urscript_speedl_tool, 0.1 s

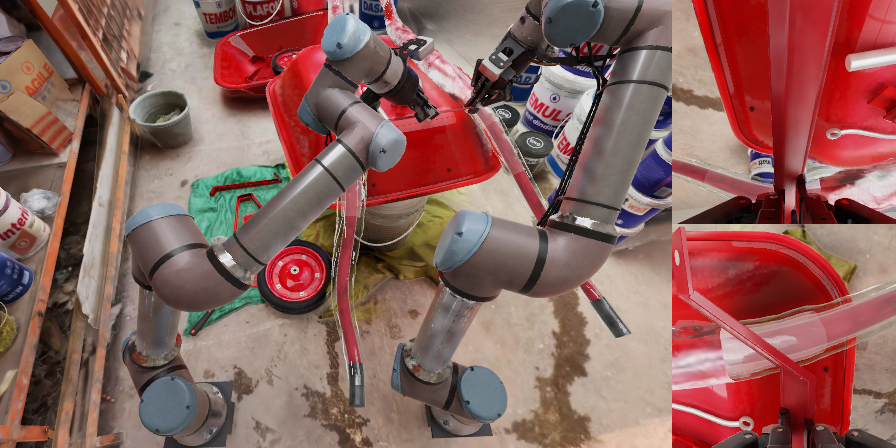R 321 512 678, -28 96 6, 22 12 -97, 11. L 219 505 653, 69 68 25, -22 -13 97, 11. Camera 1275, 0 83 56, 100 0 0

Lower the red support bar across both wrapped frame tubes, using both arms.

speedl(in_tool([0.010, -0.005, 0.026, 0.00, 0.00, 0.00]), a=5) # right
rq_move(254) # right
speedl(in_tool([0.016, 0.000, 0.018, 0.00, 0.00, 0.00]), a=5) # left
rq_move(255) # left
